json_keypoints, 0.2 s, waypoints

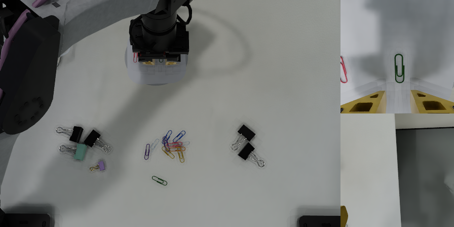R 277 -358 314, 46 -1 -89, 1 -100 1, 94. L 327 29 24, -3 3 -100, 1 -100 -3, 20. Camera -3 -3 695, 31 2 -95, 1 -100 -1
{"right": {"points": [221.6, -357.8, 420.9, 276.5, -301.3, 313.8, 277.1, -415.6, 314.9]}, "left": {"points": [330.1, 25.5, 144.1, 326.9, 8.5, 23.6, 326.6, 48.8, 24.7]}}

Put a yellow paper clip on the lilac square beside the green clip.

{"right": {"points": [221.6, -357.8, 420.9, 276.4, -301.2, 313.9, 277.0, -415.6, 314.9]}, "left": {"points": [265.8, 12.6, 169.1, 265.8, -6.2, 48.9, 262.3, 34.4, 49.4]}}
